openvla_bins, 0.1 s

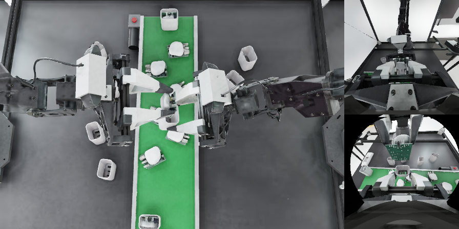R -1 5 702, -87 20 45, -7 -96 29, 42. L -9 -23 596, 96 2 29, 6 97 -25, 34. Camera 817, -2 -28 -96

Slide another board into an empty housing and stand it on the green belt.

128 128 128 128 128 128 0 129 129 131 128 128 128 0
